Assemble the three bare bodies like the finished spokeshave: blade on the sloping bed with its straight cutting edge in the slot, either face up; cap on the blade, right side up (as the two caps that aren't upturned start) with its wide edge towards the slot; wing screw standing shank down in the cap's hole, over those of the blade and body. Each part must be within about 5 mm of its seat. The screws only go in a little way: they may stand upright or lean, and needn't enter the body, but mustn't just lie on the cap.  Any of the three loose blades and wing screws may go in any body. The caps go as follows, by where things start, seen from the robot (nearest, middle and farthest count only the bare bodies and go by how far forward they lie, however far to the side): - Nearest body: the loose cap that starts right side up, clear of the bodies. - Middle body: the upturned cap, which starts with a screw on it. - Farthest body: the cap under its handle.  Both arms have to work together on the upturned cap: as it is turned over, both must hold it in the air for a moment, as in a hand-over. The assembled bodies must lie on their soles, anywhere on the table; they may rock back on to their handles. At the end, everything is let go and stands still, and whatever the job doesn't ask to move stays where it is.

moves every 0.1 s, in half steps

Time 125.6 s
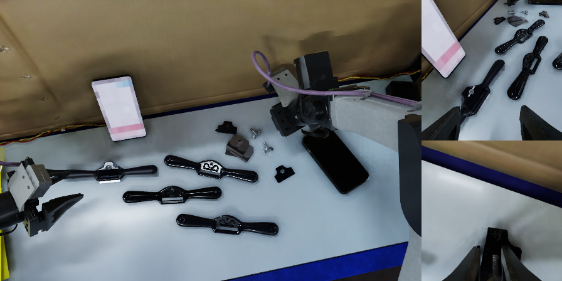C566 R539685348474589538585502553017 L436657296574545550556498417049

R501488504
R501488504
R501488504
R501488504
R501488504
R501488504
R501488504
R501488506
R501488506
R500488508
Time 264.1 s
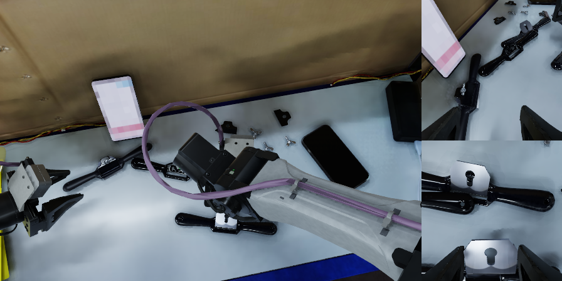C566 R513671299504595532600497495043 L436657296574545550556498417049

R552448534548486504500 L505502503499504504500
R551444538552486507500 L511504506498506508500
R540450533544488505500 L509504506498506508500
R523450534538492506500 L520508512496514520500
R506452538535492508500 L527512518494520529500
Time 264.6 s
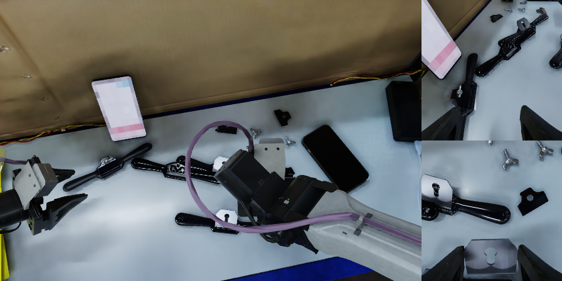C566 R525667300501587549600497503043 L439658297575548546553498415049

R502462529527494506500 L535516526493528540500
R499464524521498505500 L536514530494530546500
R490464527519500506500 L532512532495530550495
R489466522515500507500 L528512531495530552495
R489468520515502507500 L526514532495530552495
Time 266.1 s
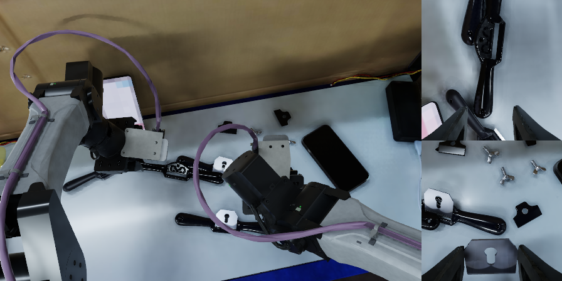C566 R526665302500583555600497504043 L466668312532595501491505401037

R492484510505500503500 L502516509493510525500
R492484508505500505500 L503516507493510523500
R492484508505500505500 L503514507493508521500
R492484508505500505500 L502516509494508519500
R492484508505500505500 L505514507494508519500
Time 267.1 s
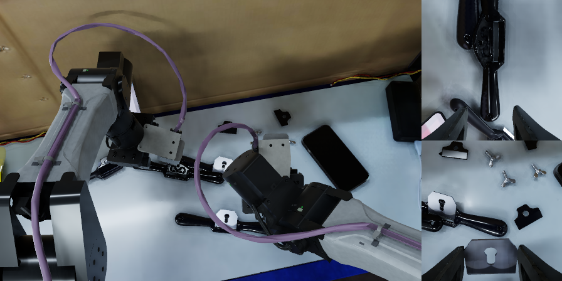C566 R525664303499583556600499505043 L469670313518598496482499402037

R495492505 L496508501
R495494505 L496508501
R495494505 L496508501
R495494505 L496508501
R495494505 L496508501
R495494505 L496508501
R495494503 L498508502
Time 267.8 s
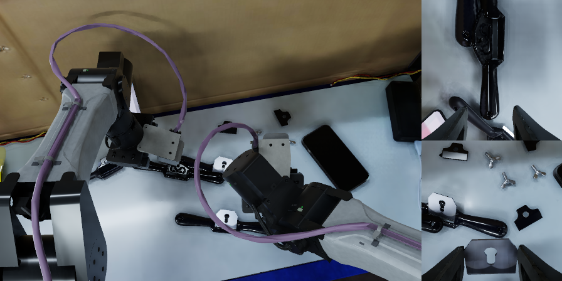C566 R525663303499582557600499504043 L468670313516599496481499402037

R495494503 L500508502
R495494503 L502506502
R495494503 L501502504
R495494503 L501498504
R497496503 L499498504
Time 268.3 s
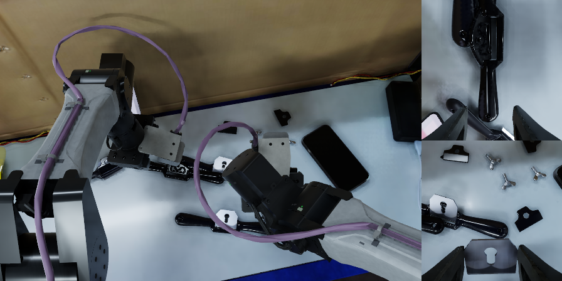C566 R525663303498582557600499504043 L468671313516599494481497402037

L499498504
L501496504
L501496504
L499496504
L500498502
L499496504
L499498504
L500496502
L500496502
L502504502
L505512503
L510530500
L513542497
L513546495
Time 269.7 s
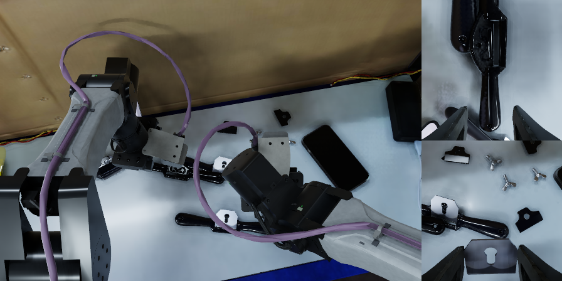C566 R525663304498582558600499504043 L469675313516599495481498402037

L511540498
L508532502
L504526501
L502520502
L502520500
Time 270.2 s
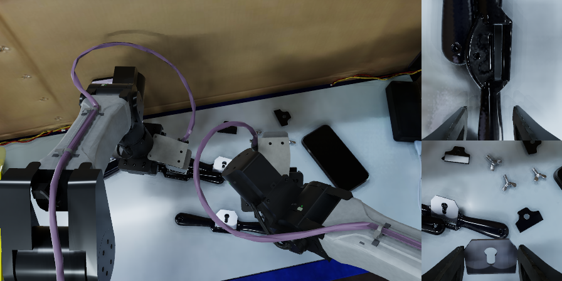C566 R525663304498582558600499504043 L471680313516599495481498402037

L502520498
L503520497
L503518495
L503516497
L501510496
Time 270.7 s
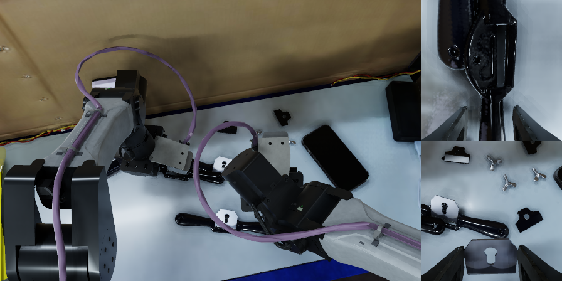C566 R525663304498582558600499504043 L471683314516599496481499402037

L501508496
L499506494
L499506494
L499504494
L499504494
L499504494
L499504494
L499504494
L499504494
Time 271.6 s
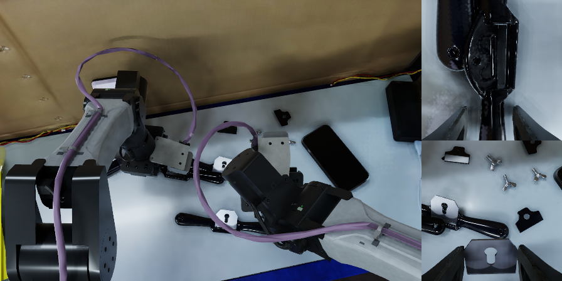C566 R525663304498582558600499504043 L471683313516599496481499402037

L499504494
L500502498
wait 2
L500500500500502500492
L500500498498502500492
L500500498498502500484
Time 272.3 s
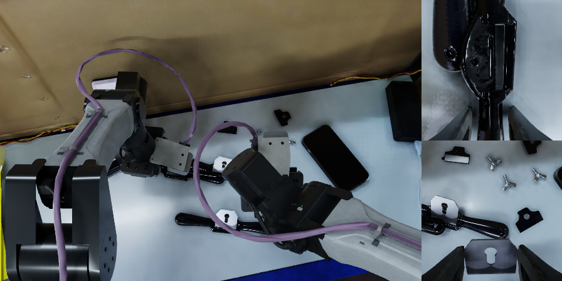C566 R525663304498582558600499504043 L471684313516599495481498402030

L500500498498502500484
L500500498498500500485
L500500498498500500488
L500500498498500500492
L500500498498502500492
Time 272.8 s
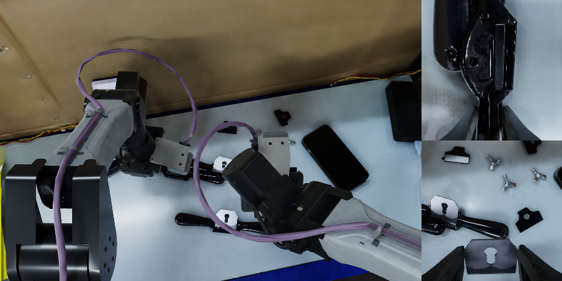C566 R525663304498582558600499504043 L471684313516599496481499402020

L501494496498502500492
L499488496
L498474491498500500490
L497460487
L492456470500490500490
L489454457502480500490
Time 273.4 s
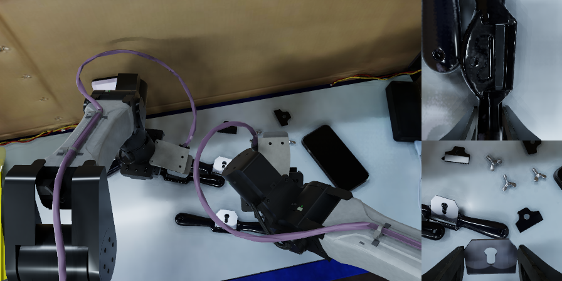C566 R525663304498582558600499504043 L471683310515599492483495402020

L486454444506472499490
L485454454510468500490
L485458482515472499490
L485464495516472499490
L486472497516474499490
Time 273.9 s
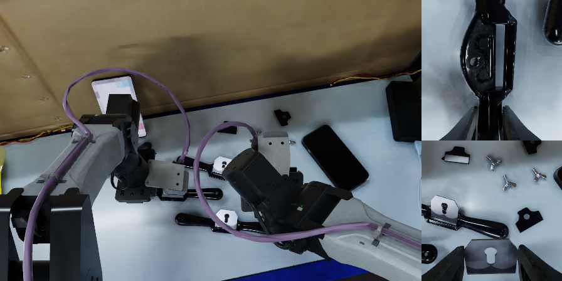C566 R525663304498582558600499504043 L469681298516598492498492400020

L488474489515476499490
L490470498515482499490
L492474510516486499490
L494482517516490499490
L495488515515492499490
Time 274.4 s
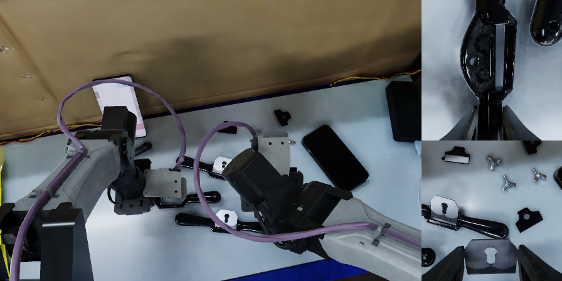C566 R525663304498582558600499504043 L468682295516599494506493400020

L495488515513492499490
L494488517513494499490
L494488519513496499490
L494488517512496501490
L497486516510496500490
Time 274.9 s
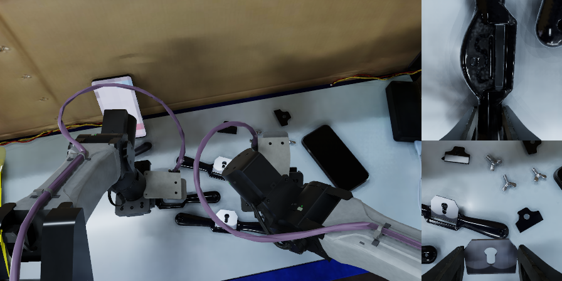C566 R525663304498582558600499504043 L468684295516599496507495400020

L497484516510496500490
L495484515510498500490
L495484515510498500490
L495484515510498500490
L495484515510498500490
L495484515510498500490
L495484515510498500490
L495484513510498500490
L497484512508498500490
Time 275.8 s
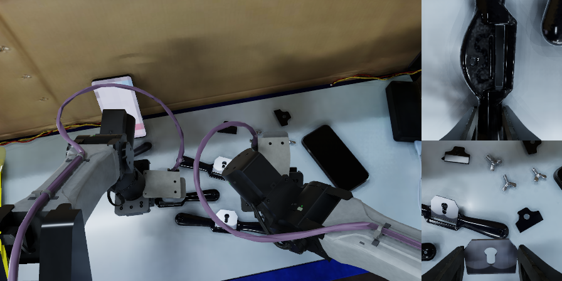C566 R525663304498582558600499504043 L468683296515599498508497400020

L500486508
L501490506
L501490504
L502490502
L502490502
L502490502
L502490502
L502490502
L502490502
L502492502
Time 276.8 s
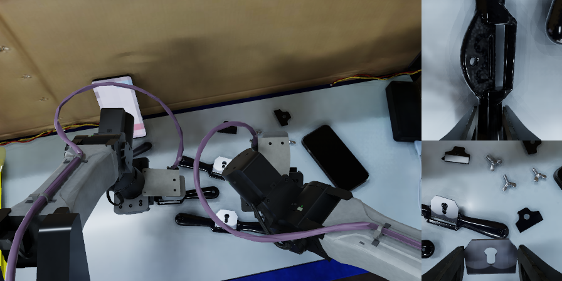C566 R525663304498582558600499504043 L468682296515599500508499400020

L500494500
L500498498
hold
L500500500
L500502498
L500506498
L502512498
L502516498
L502520498
L502520498
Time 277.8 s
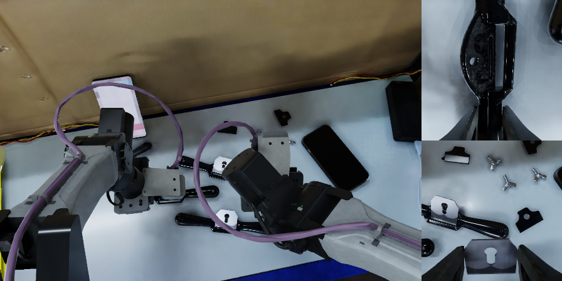C566 R525663304498582558600499504043 L468682297515599502509500400020

L501522496
L501520494
L501520494
L501518494
L501518494
L501518494
L501518494
L501518494
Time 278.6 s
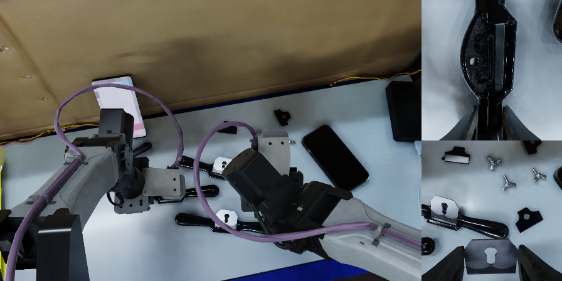C566 R525663304498582558600499505043 L468683297515599502509501400020

L501518494
L502516492
L501510494
L500500500500500500490
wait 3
L500500500500500500517
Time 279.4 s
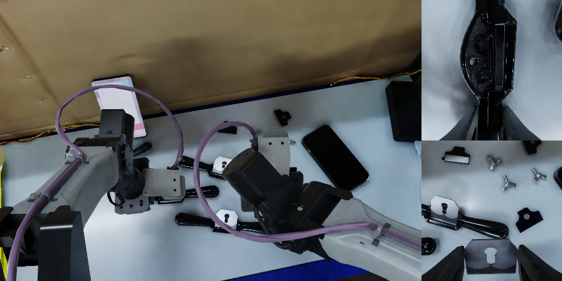C566 R525663304498582558600499505043 L468684297515599502509501400021

L500500500500500500517
L500500500500500500513
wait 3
L498492498
L498486498
L495462497
L490440498
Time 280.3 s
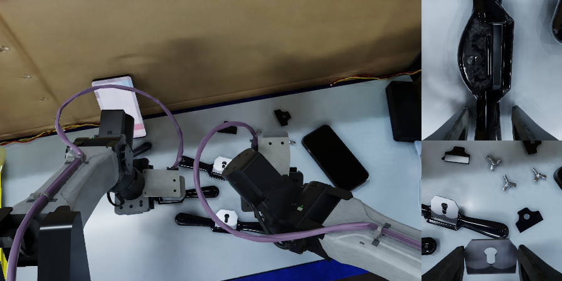C566 R525663304498582558600499505043 L467683296515599501509499400035

L479420502500498500500
L471408510504496501500
L450430514502488500500
L432454512498480500500
L430474509496478499500
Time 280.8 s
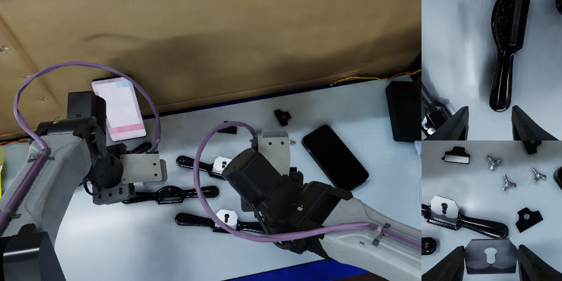C566 R525663304498582558600499505043 L458671300515599505519502402035

L428484513495476497500
L429494517493476496500
L428500519493474496500
L453500510495482497500
L461498508495484497500
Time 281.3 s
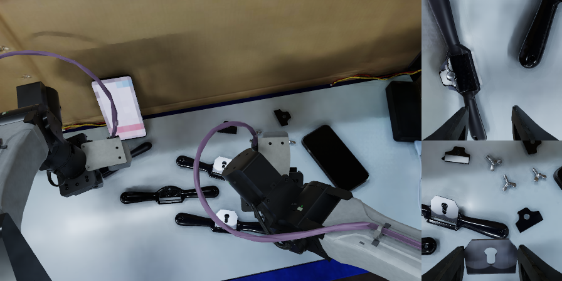C566 R525663304498582558600499505043 L443670304514599506535501406035

L468498507495486497500
L464498513497486497500
L465500509497486497500
L472500506497488497500
L480498508497490497500
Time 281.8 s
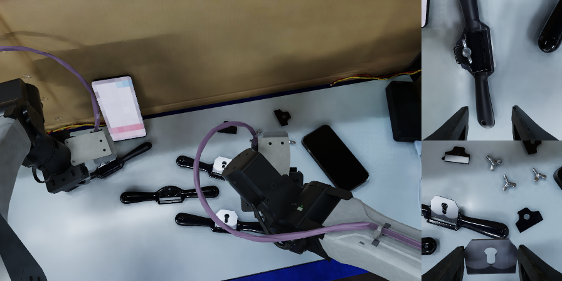C566 R525663304498582558600499505043 L436670306514599507543500410035

L489500506497494497500
L489500504497494497500
L489500504497494497500
L485500505497494497500
L482500506497492497500
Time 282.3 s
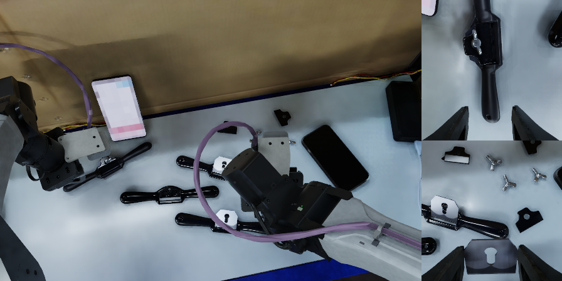C566 R525663304498582558600499505043 L433670308514599507546499411035

L487500503497494497500
L494500501
hold
hold
hold
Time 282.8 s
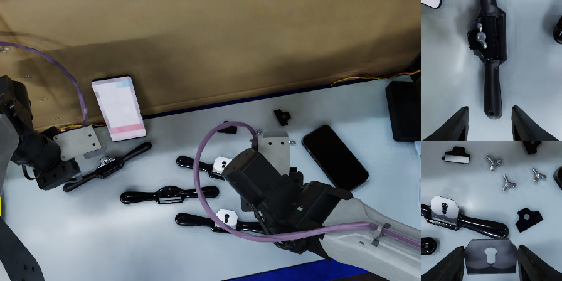C566 R525663304498582558600499505043 L432670308514599506548499412035

hold
hold
hold
hold
hold
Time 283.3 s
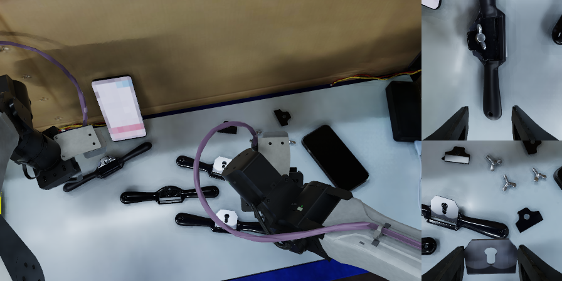C566 R525663304498582558600499505043 L432670308515599505548497412035

hold
L502508502
L503516503
L506532501502498500500
L510544502
L512550501502496500500
L511546505
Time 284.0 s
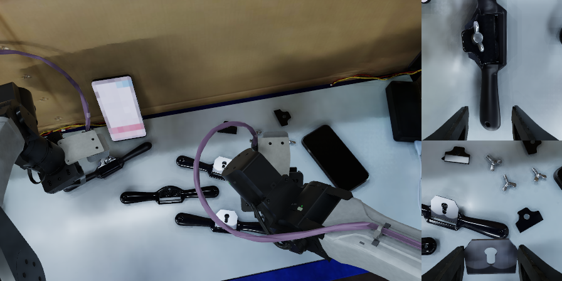C566 R525663304498582558600499505043 L433675307516599505550497414035

L507540506
L509534506
L509528504
L512526503
L512528503
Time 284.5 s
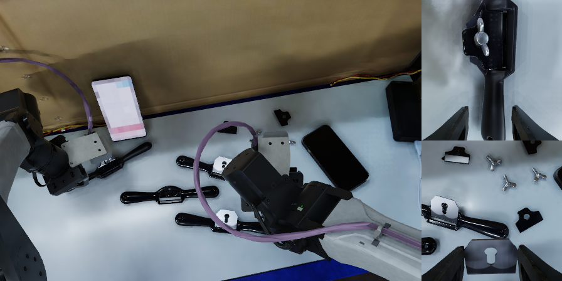C566 R525663304498582558600499505043 L432679308515599507552498414035

L512526501
L513526499
L513522499
L513516499
L513514499
